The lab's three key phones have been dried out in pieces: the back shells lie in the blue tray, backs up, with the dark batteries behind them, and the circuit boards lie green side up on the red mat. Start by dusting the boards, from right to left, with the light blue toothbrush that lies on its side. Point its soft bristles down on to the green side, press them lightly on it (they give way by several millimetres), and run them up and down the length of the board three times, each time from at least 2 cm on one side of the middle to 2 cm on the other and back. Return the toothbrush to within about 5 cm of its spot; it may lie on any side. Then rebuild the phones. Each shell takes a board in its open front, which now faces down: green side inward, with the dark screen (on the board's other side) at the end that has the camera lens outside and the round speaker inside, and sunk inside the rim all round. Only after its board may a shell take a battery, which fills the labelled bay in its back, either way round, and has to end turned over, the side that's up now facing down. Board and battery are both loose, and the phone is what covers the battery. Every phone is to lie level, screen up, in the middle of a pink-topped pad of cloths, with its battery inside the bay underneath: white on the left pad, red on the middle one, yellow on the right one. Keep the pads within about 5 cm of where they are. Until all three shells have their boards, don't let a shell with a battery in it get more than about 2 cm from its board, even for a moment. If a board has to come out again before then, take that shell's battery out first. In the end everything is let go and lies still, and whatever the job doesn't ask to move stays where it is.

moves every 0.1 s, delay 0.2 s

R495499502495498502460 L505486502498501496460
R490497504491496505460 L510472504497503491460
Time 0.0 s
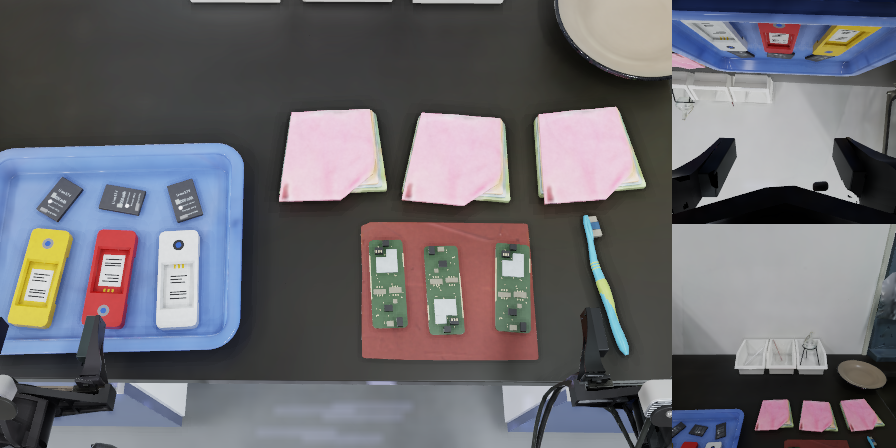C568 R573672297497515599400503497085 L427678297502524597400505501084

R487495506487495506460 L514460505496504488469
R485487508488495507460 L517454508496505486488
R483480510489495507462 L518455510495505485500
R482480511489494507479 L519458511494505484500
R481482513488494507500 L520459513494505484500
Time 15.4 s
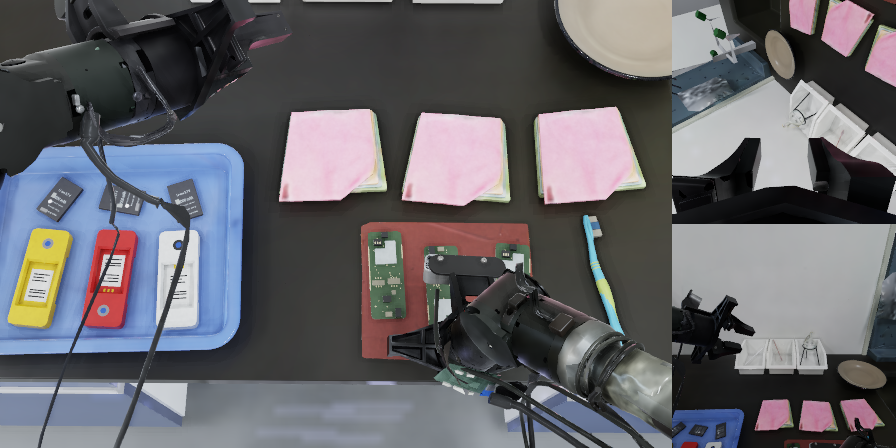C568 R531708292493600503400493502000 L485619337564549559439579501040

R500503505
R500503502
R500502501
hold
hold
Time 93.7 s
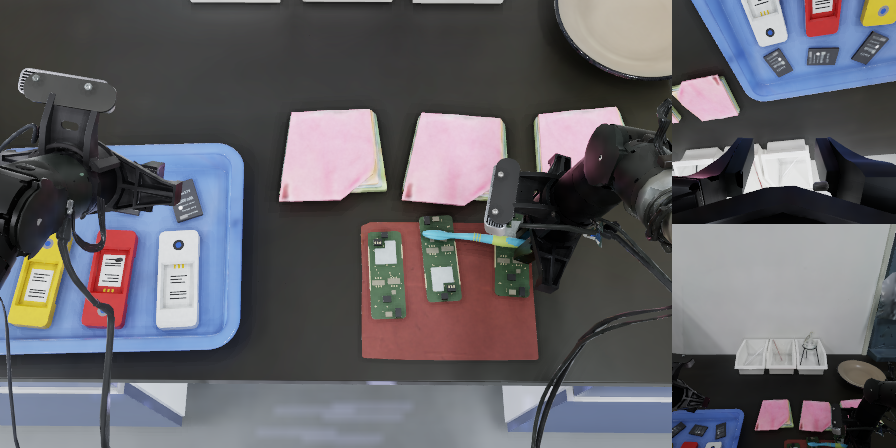C568 R555708326480598498482494402011 L446664333511582556402499520052

R500498500508470501490
R499498500508470501490
R499498501508470500490
R499498500506480500490
R499498500503490501490
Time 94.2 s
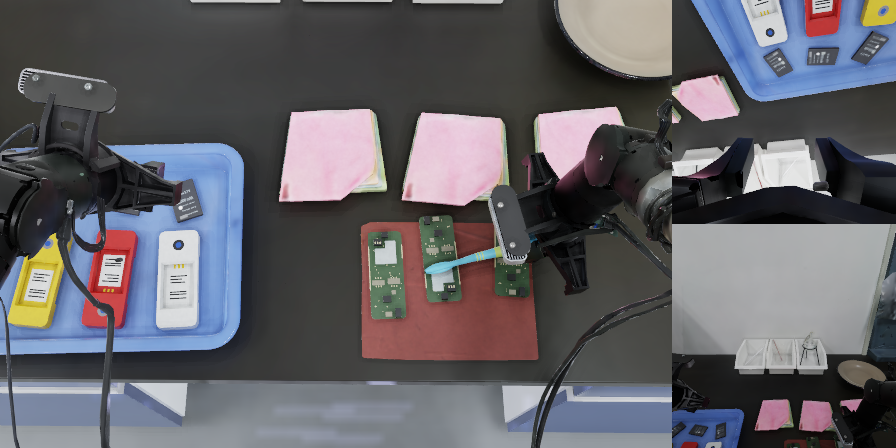C568 R555709326480598498525503403011 L446664333511582556402499520052

R499501500501497500490
R499503501500499500490
R498503501
R498503501
R499503500
R499502500
R498502500
R499502500
R499502500
R499502500
R499502500
R499498500
R499494500502501501490
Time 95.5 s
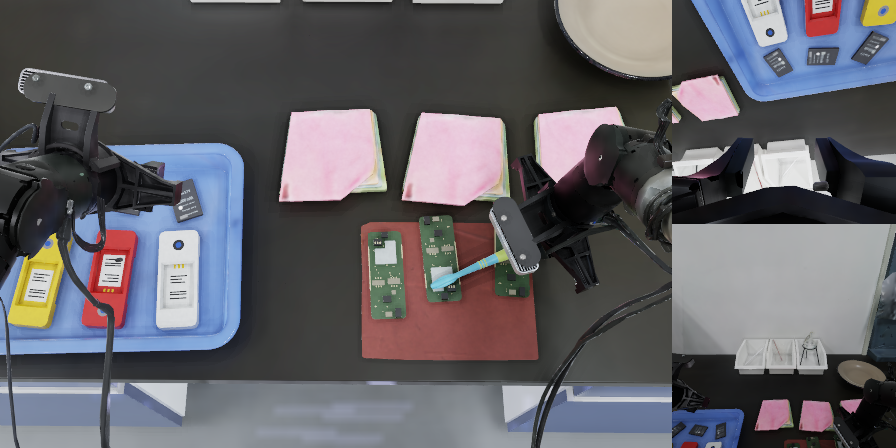C568 R555709326480598498537505407011 L446664333511582556402499520052

R499494500500510501490
R499495500498520500490
R499494501496528500490
R499493503496531500490
R500493503496532500490
R500493503496532500490
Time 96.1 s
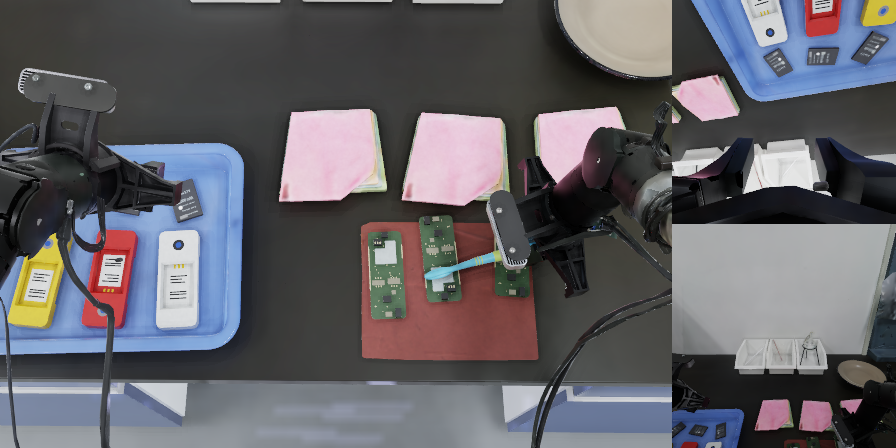C568 R555710325480598497520501402011 L446664333511582556402499520052

R500493503496532500490
R501493503496531500490
R501493503498522500490
R501493503500512500490
R501495503500505500490
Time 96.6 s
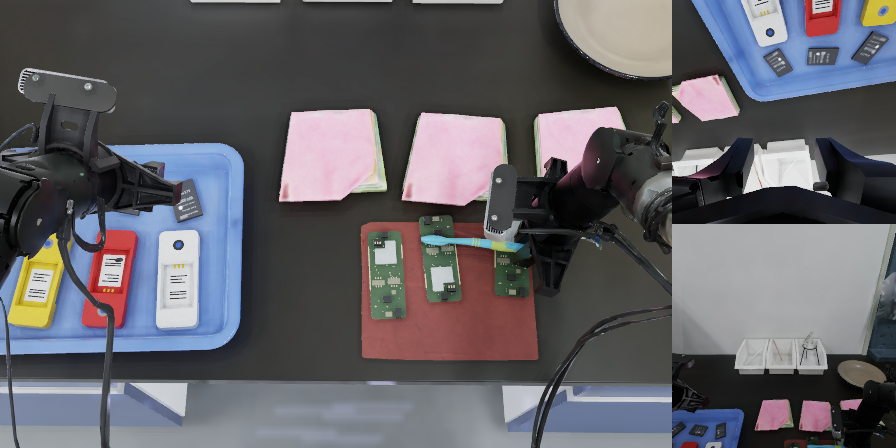C568 R554710325480598497479492403011 L446664333511582556402499520052

R501498503
R501497503
R501497503
R501497503
R501497503
R501497503
R501497503
R501497503
R501497503
R501497503
R501497502
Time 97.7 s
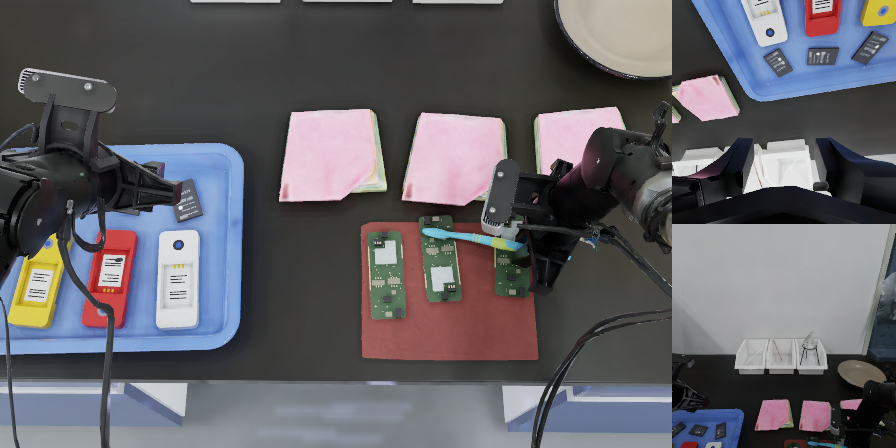C568 R554710325480598497473491404011 L446664333511582556402499520052

R501498502
R500498502
R500498501
hold
hold
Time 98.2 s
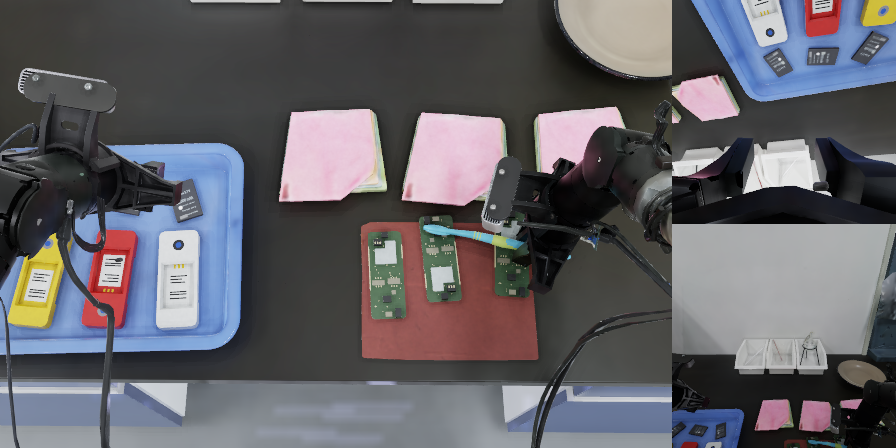C568 R555709326480598497471491405011 L446664333511582556402499520052

hold
R500500500
R500502500499499500490
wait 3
R500502499
R500502498
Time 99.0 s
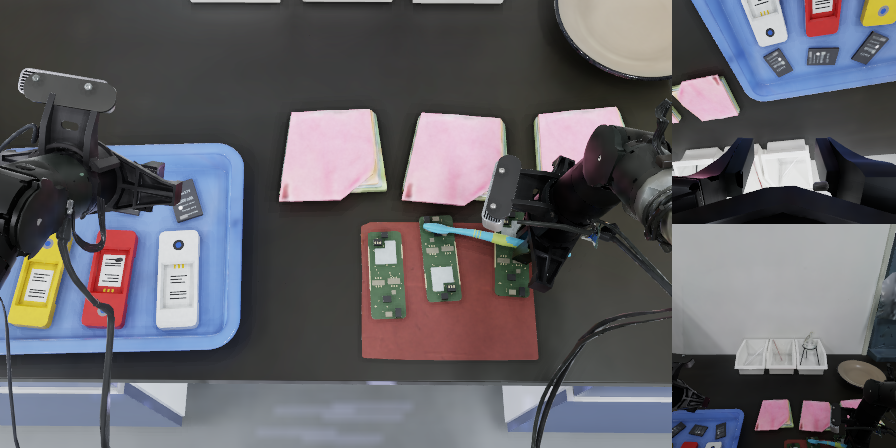C568 R555709326480598498471492404011 L446664333511582556402499520052

R500501498
hold
hold
hold
hold
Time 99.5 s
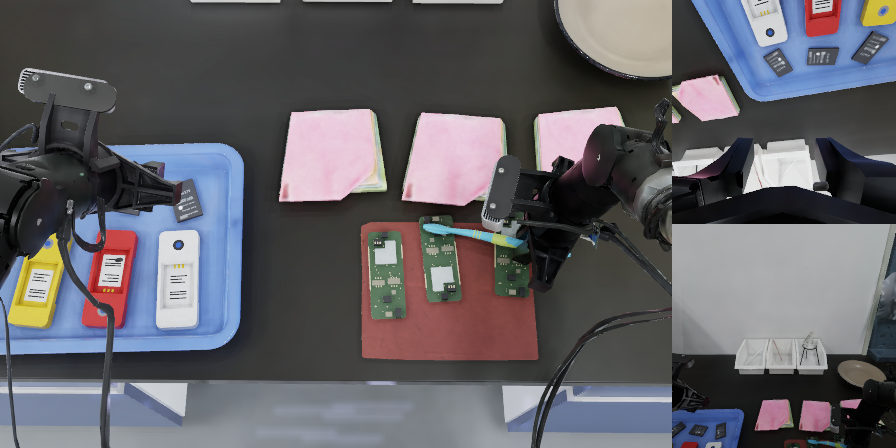C568 R555709326480598497472491405011 L446664333511582556402499520052

hold
R496485499505501500490
R492469499510501500490
R481468495511501499490
R474477491508501498490
R472488489504501497490
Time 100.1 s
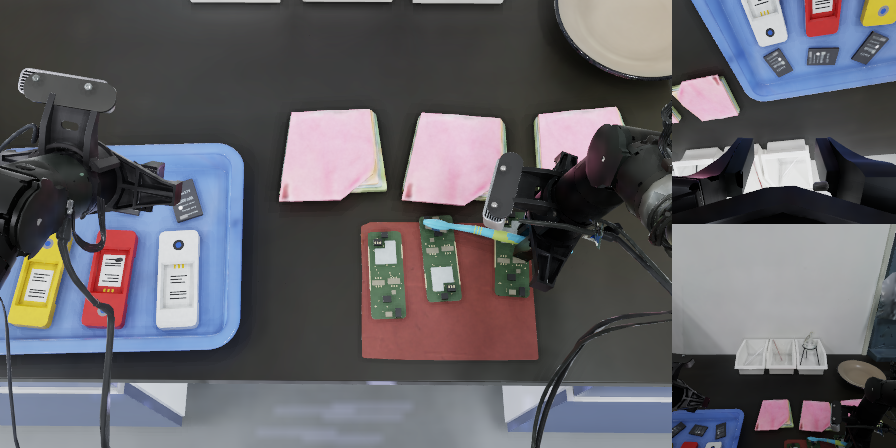C568 R554704326480598502472496404011 L446664333511582556402499520052

R479494493503501497490
R484498496503502498490
R486500497502501498490
R487501497
R488502498
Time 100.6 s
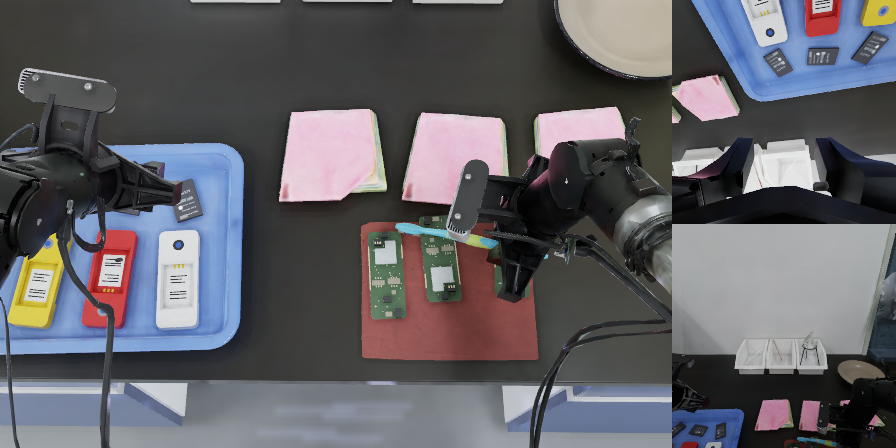C568 R545700322484599505472500404011 L446664333511582556402499520052

R489502499502501499490
R490503499
R490503499502501498490
R491504499
R494503501
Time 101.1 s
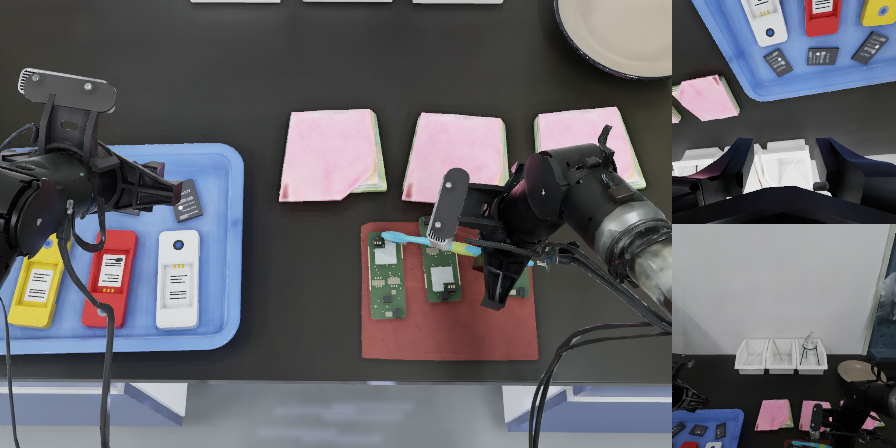C568 R541701320486599504472500404011 L446664333511582556402499520052

R496503503
R497503503
R498503503
R498503503
R498503504
R498502503
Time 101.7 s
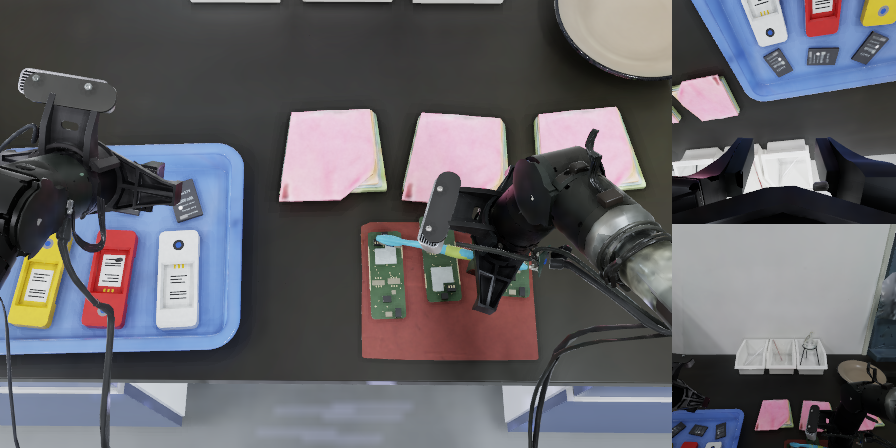C568 R539701320487599504471500404011 L446664333511582556402499520052

R499501502
hold
hold
hold
R500505500498500499490
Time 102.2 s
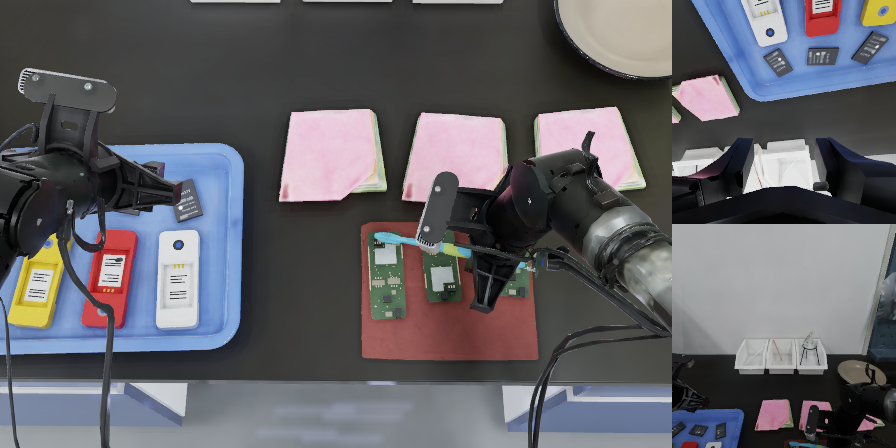C568 R539701320487599506471502404011 L446664333511582556402499520052

R500509501497500499490
R500510501497500499490
R500508502497500499490
R499506503
R499505503498500500490
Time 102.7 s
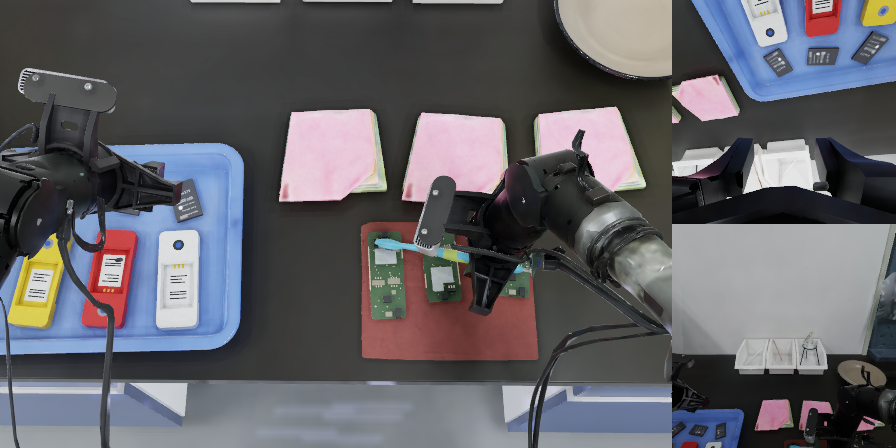C568 R539705320488599503471499404011 L446664333511582556402499520052

R499504503
R499504503498500500490
R499502503
R499501503
hold
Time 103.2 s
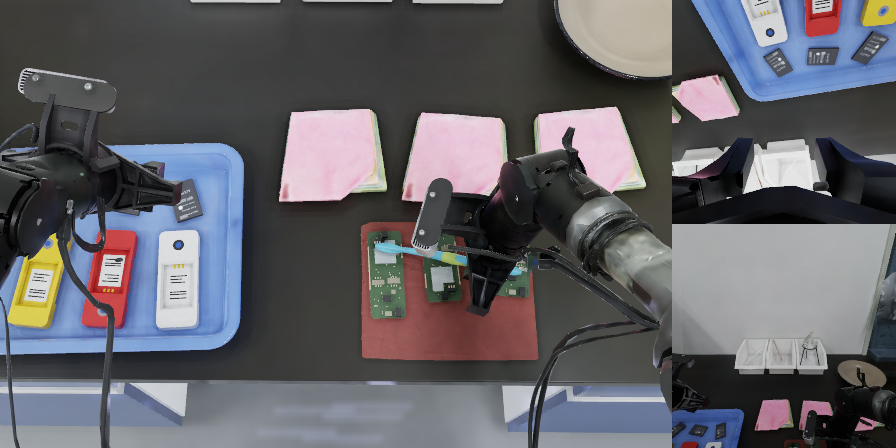C568 R539707320489599500471497404011 L446664333511582556402499520052

hold
hold
R500498500500501500490
R500495500
R500496500502491500490
R500496500503482500490
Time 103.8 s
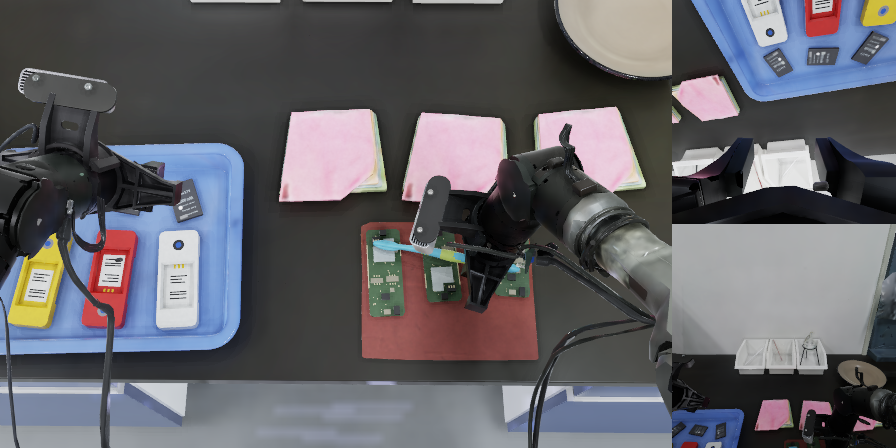C568 R539708321489599500472497404011 L446664333511582556402499520052

R500496500504473500490
R500496500505470500490
R500496500505469500490
R500496500504470500490
R500496499504470499490
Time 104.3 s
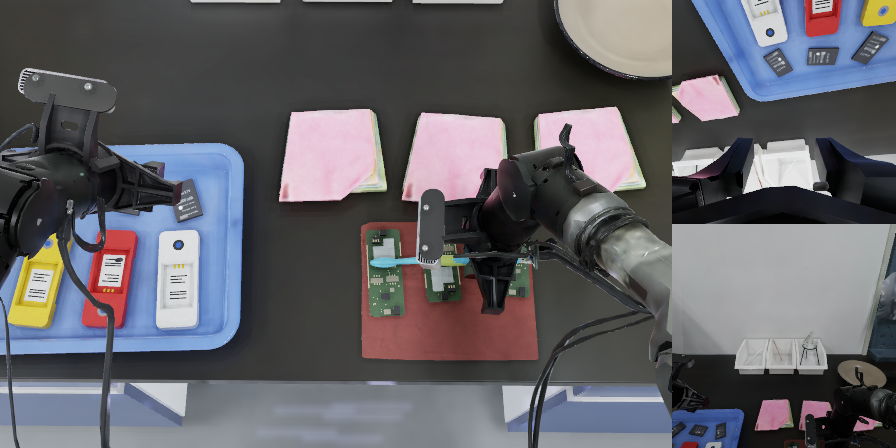C568 R539708321490599500498500400011 L446664333511582556402499520052

R500496499504470499490
R500496500503479500490
R500496500502488500490
R500498500501495500490
R500501500
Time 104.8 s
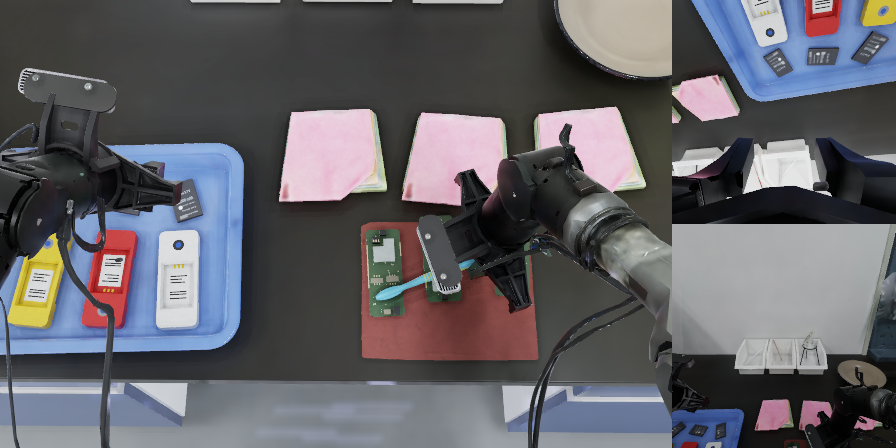C568 R539708321490599500533504406011 L446664333511582556402499520052

hold
hold
hold
hold
hold
hold
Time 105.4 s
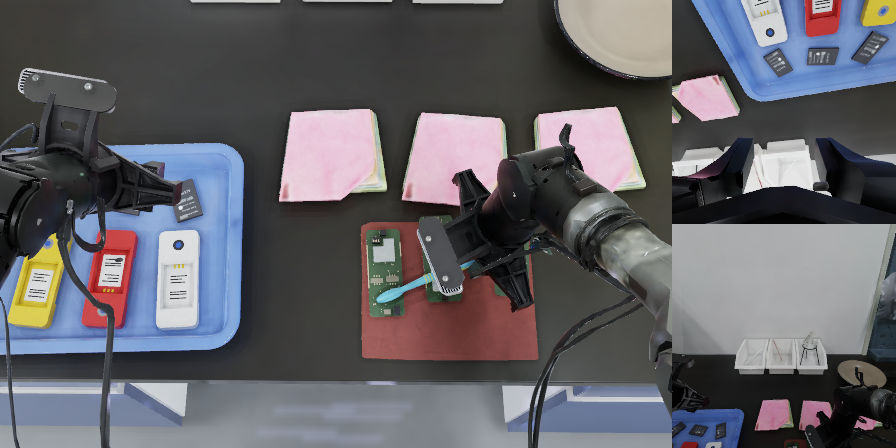C568 R539708321490599501535505407011 L446664333511582556402499520052

hold
R500498499
R500497499
R500497499499509500490
R500497499498519501490
R500497499497527501490
R500497499496530501490
